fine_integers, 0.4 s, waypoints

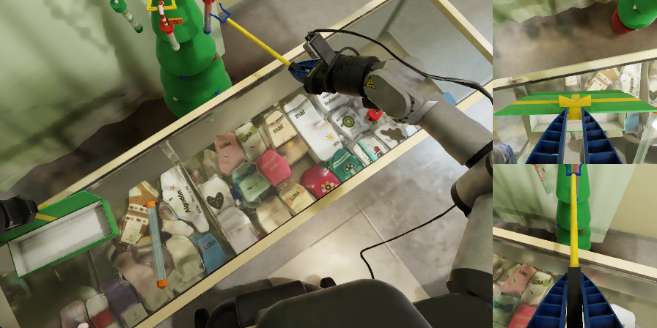R 612 -216 82, 61 45 -65, 59 -81 0, 16. L 391 465 160, 25 5 -97, 19 -98 0, 18. Camera 186 31 910, 25 -6 -97, -25 -97 0
61151,-21571,8202,-25114,-8239,-11563,1602,39081,46494,16042,-30795,-2892,-3924,1813

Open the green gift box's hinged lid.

61154,-21570,8207,-25119,-8242,-11551,0,39463,46704,15686,-30832,-2924,-3535,1638
